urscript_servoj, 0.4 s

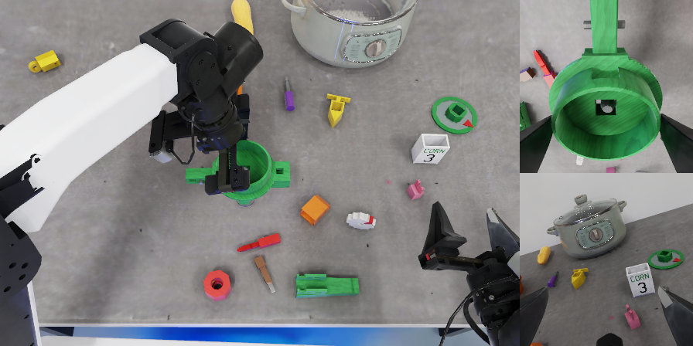R joints 1 0 6 -12 -5 20, 236 -281 164, 98 9 -15, 4 -94 -34, 88. L joints -37 112 104 -70 11 -130, 320 27 134, 0 -26 -97, 100 5 -1, 84. Camera 4 -1 706, 46 0 -89, 3 -100 2
servoj([0.0101, 0.0053, 0.1072, -0.2013, -0.0854, 0.3440]) # right
rq_move(0) # right
servoj([-0.6480, 1.9594, 1.8191, -1.2292, 0.1912, -2.2670]) # left
rq_move(14) # left

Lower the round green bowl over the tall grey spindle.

servoj([-0.6419, 1.9646, 1.6644, -1.0612, 0.1963, -2.2594]) # left
rq_move(131) # left
